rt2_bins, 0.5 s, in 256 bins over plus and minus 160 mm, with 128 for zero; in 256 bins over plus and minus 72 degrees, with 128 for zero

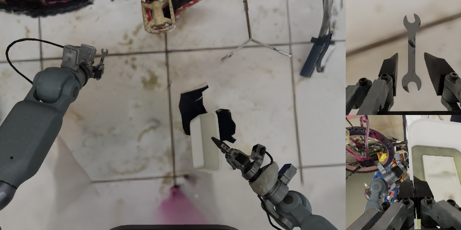R 324 -117 151, 66 75 -11, -23 5 -97, 2. L 576 255 31, 39 -11 -92, -26 -96 0, 33. Camera 369 14 1001, 3 -1 -100, -1 -100 1

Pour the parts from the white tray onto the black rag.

0 128 125 129 136 128 128 255 128 128 128 128 128 128 173
